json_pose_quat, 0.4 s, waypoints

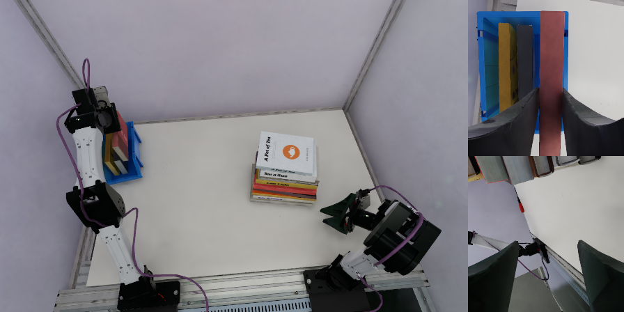R 197 -311 92, 60 69 -41, -29 -30 -91, 61. L 559 432 220, 72 12 -69, 16 -99 0, 21. Camera -101 14 976, 54 -2 -84, -7 -100 -2
{"right": {"position": [0.197, -0.311, 0.092], "rotation": [0.511, -0.784, 0.302, -0.183], "gripper": 0.061}, "left": {"position": [0.559, 0.432, 0.220], "rotation": [0.031, -0.915, -0.074, -0.395], "gripper": 0.021}}

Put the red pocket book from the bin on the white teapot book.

{"right": {"position": [0.196, -0.311, 0.092], "rotation": [0.513, -0.784, 0.297, -0.184], "gripper": 0.060}, "left": {"position": [0.561, 0.434, 0.238], "rotation": [0.038, -0.909, -0.076, -0.409], "gripper": 0.000}}
